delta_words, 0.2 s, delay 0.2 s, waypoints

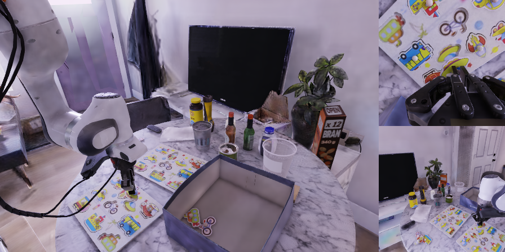R -231 530 537, -1 100 1, -15 -1 99, 12. Camera 599, -3 48 88, 100 6 0

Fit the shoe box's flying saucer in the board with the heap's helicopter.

R left 12 down 28 near 12 cw 1 tipright 1 close 12
